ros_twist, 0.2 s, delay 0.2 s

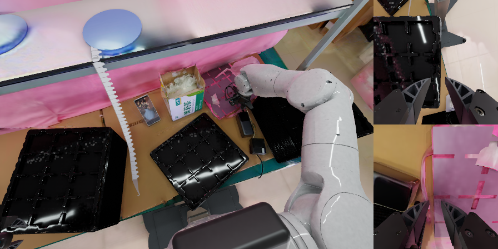R 489 -386 43, 3 -14 -99, 97 26 0, 26. L 172 506 303, -2 -1 -100, -96 26 1, 41. Camera 121 32 872, 38 -12 -92, -29 -96 0

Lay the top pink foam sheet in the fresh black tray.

right_twist: {linear: {x: 0.001, y: 0.001, z: -0.014}, angular: {x: 0.00, y: 0.00, z: 0.00}}
right_gripper: {position: 0.026}
left_twist: {linear: {x: 0.000, y: 0.000, z: 0.000}, angular: {x: 0.00, y: 0.00, z: 0.00}}
left_gripper: {position: 0.042}
